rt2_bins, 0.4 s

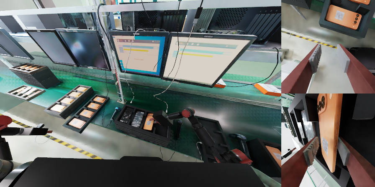R 453 -94 143, 21 64 -74, -23 -71 -67, 34. L 339 738 149, 35 1 -94, 3 -100 0, 30. Base. Head 0 41. Camera 108 -3 789, 73 2 -68, 3 -100 -1

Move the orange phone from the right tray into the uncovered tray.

0 123 120 128 122 130 129 126 128 128 128 128 128 128 146 128 128 128 128 128
